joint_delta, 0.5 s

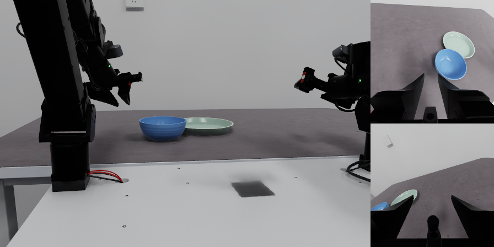R joints -6 0 1 -8 -14 17, 237 -285 139, 98 14 -16, 9 -94 -33, 93. L joints -3 58 30 -20 20 8, 276 231 108, 61 -37 -70, -37 -91 16, 33. Camera -495 183 196, 97 -15 -19, -16 -99 1

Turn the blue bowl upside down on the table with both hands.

L402637483677432427499
